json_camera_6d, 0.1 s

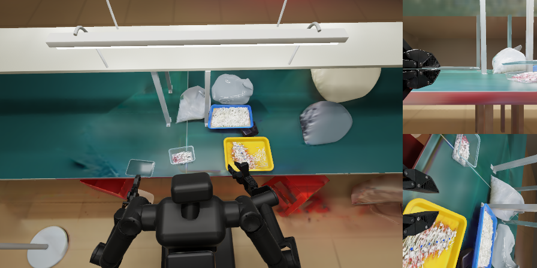R 199 192 1315, -33 -38 87, 92 -35 19, 36. L -420 285 1405, 11 -87 49, 0 49 87, 5. Camera 1414, 0 -48 -88
{"right": {"position": [0.199, 0.192, 1.315], "rotation": [-0.233, -0.856, -0.461, 0.916, -0.353, 0.193], "gripper": 0.036}, "left": {"position": [-0.420, 0.285, 1.405], "rotation": [0.994, 0.091, -0.054, 0.003, 0.491, 0.871], "gripper": 0.005}}

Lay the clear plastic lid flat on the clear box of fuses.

{"right": {"position": [0.187, 0.184, 1.324], "rotation": [-0.240, -0.849, -0.470, 0.909, -0.367, 0.199], "gripper": 0.035}, "left": {"position": [-0.401, 0.274, 1.396], "rotation": [0.996, 0.075, -0.047, 0.005, 0.482, 0.876], "gripper": 0.000}}
